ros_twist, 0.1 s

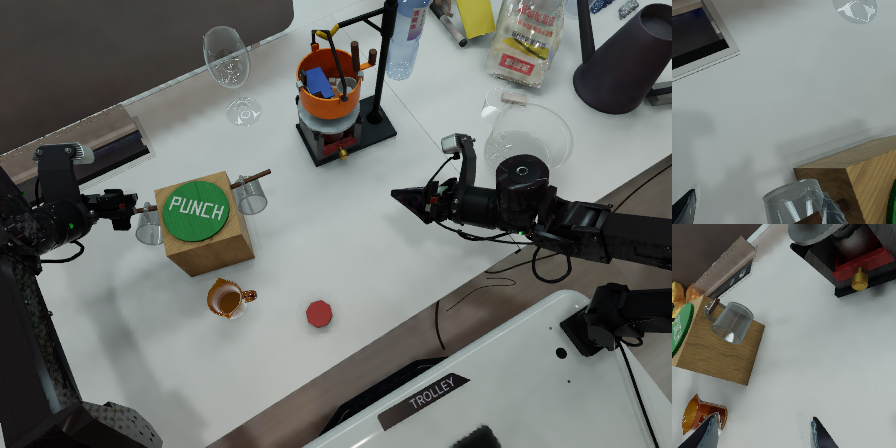R 324 -116 155, 74 55 -39, 13 -69 -71, 37. L 544 294 146, 50 -47 -73, -52 -83 17, 59. Camera 117 126 771, 32 -18 -93, -48 -87 1

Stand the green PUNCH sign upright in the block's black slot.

right_twist: {linear: {x: 0.119, y: 0.242, z: -0.045}, angular: {x: 0.90, y: 0.28, z: 0.46}}
right_gripper: {position: 0.036}
left_twist: {linear: {x: -0.048, y: 0.040, z: 0.040}, angular: {x: -0.06, y: -0.07, z: 0.21}}
left_gripper: {position: 0.044}
